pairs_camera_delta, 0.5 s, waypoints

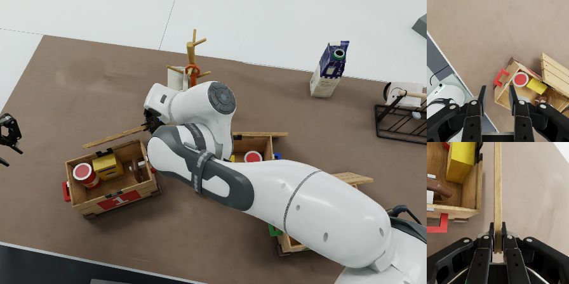R -191 -44 847, -61 13 78, -31 -95 -8, 11. L -461 31 669, 2 43 90, 62 -72 33, 35. Camera 880, -1 -45 -89

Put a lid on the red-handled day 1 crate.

R: position x=-27 y=+20 z=-118 rotation rx=-0.1 ry=+0.2 rz=+0.1 grip=-11 | L: position x=-6 y=-4 z=-6 rotation rx=-1.6 ry=-1.4 rz=-1.4 grip=-1
